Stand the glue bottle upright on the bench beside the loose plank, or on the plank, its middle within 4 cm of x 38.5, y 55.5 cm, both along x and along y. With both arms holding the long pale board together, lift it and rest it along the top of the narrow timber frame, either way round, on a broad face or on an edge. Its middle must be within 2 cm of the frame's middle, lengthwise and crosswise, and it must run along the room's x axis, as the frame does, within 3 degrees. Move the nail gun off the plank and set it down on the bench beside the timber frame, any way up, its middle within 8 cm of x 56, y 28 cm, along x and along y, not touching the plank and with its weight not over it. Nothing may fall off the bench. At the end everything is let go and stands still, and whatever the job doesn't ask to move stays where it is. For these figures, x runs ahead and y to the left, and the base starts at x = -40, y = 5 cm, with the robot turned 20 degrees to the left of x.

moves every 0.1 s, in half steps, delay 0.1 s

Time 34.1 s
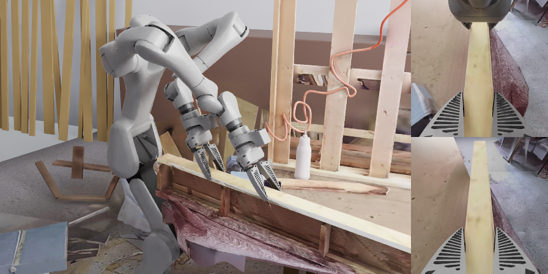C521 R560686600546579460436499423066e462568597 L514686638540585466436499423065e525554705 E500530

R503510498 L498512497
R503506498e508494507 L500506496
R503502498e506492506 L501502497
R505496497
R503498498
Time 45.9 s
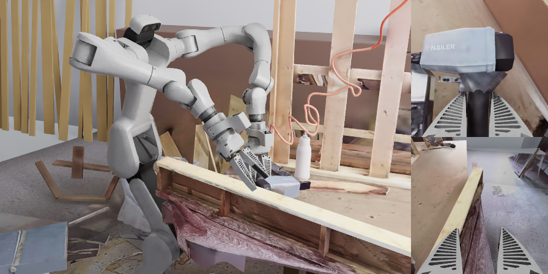C521 R546663577560573468453500412087e415576588 L559709666507596473408496461051e555570750 E500530

L541500430497482499490
L536502438498484501490
L537498432497486499490
L539496427497486499490
L534498434497486499490
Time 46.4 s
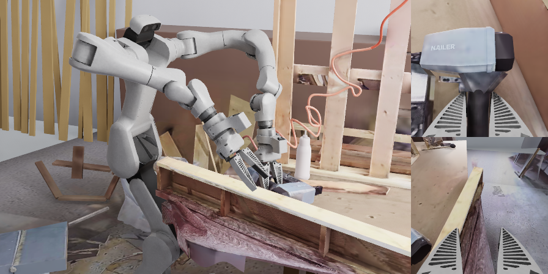C521 R546663577560573468453500412087e415576588 L569710651511596474415496448051e554575737 E500530

L534498434497486499490
L536498431498486501490
L531496438497488499490e481530451
L526496441497490499490e478532455
L523502448498490501490
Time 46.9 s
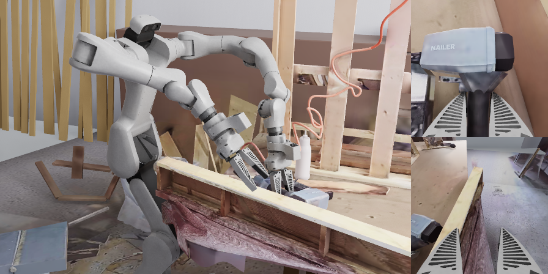C521 R546663577560573468453500412087e415576588 L578711636514596474421495438051e550581723 E500530

L526500453500490500490
L510494462498494501490
L502502471496496500490
L503510477
L509510479497496499490
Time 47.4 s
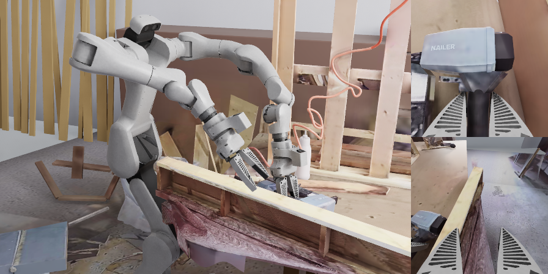C521 R546663577560573468453500412087e415576588 L581714629515596476425495434051e544586713 E500530

L512506481
L508506486500498500490
L506500490
L503500494
L504502495
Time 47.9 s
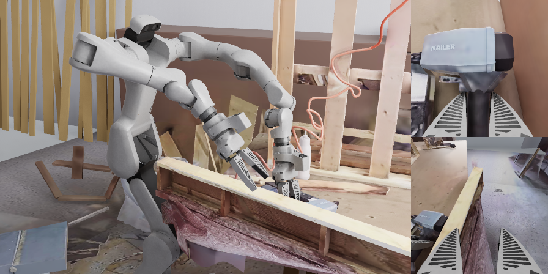C521 R546663577560573468453500412087e415576588 L582717626515596476427494432051e540590709 E500530

L505504497
L505504497e503506505
L506504494
L505500497
L506496499
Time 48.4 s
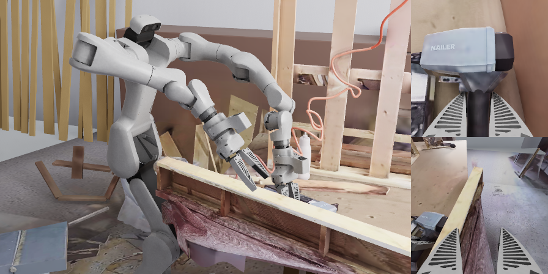C521 R546663577560573468453500412087e415576588 L582719626515596476427494432051e540592708 E500530

L502494496
L504492495
L505492497
L505494497
L502494496
L502494496
L501494497
L502496499
L503496498
L503496498
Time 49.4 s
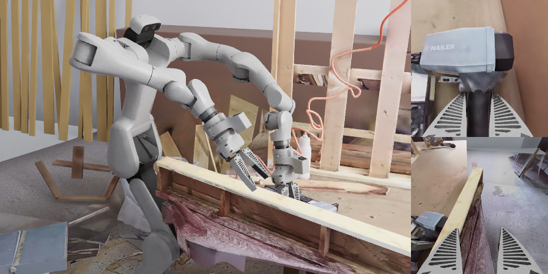C521 R546663577560573468453500412087e415576588 L583719626515596475427494432051e540592708 E500530

L502496499
hold
hold
hold
hold
L498496504499500498527
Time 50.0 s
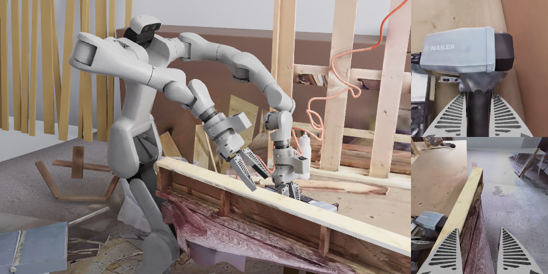C521 R546663577560573468453500412087e415576588 L583719626515596475426494432051e540592709 E500530

L494498510499500498527
L495494515500498500518
L495494519
L485470518
L482446522
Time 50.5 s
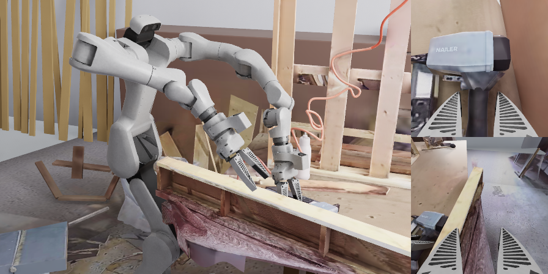C521 R546663577560573468453500412087e415576588 L583715627517595474427494432076e544588714 E500530

L482428529
L481424534
L477424544
L472426551e526454573
L467428556e519452572
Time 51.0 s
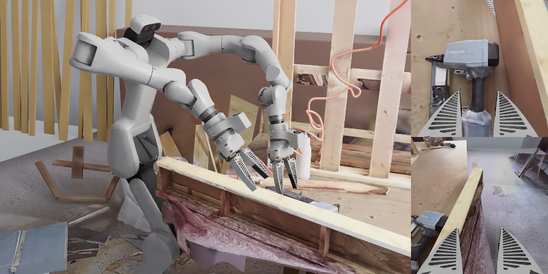C521 R546663577560573468453500412087e415576588 L578695633516595474427494432076e550577726 E500530

L467430558
L481460539
L492492518
L492508509
L489512509
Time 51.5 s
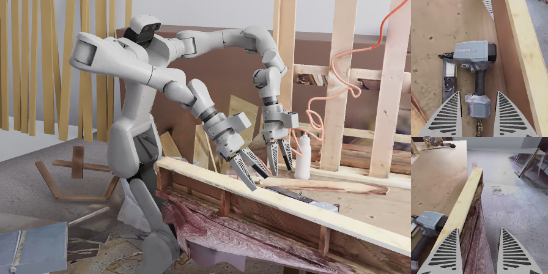C521 R546663577560573468453500412087e415576588 L574683640517595474427494432076e553569737 E500530

L493510508
L495508507
L496506505
L495504503
L497502502
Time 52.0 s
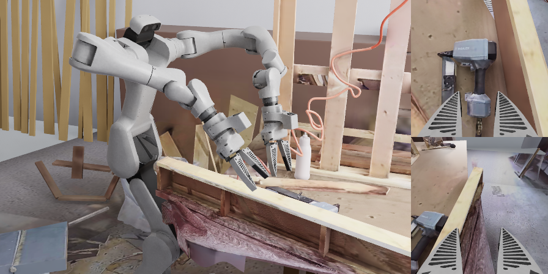C521 R546663577560573468453500412087e415576588 L574684641516595475427494432076e553569737 E500530

hold
hold
hold
hold
hold
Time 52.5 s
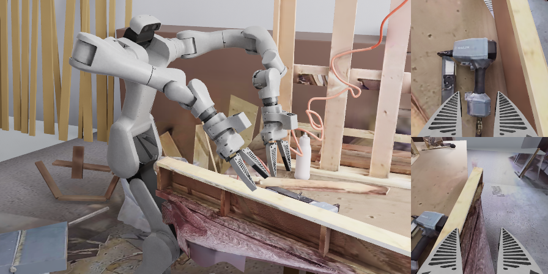C521 R546663577560573468453500412087e415576588 L574684641516595475427494432076e553569737 E500530

hold
hold
hold
hold
hold
